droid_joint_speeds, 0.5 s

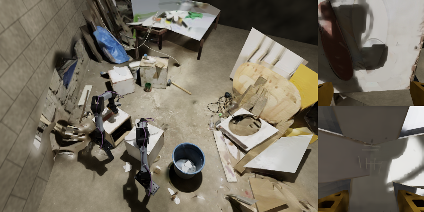R joints 45 137 96 -50 -1 -15, 304 33 335, -2 2 -100, 87 -49 -2, 48. L joints 30 116 84 -65 -4 33, 293 465 430, -13 0 -99, -5 -100 1, 78. Camera -231 -598 1770, 51 41 -76, 63 -77 0

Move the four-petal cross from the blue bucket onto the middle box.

[0.00, 0.00, 0.01, -0.06, 0.00, 0.00, 0.33, 0.00, 0.00, 0.00, 0.00, 0.00, 0.00, 0.16]
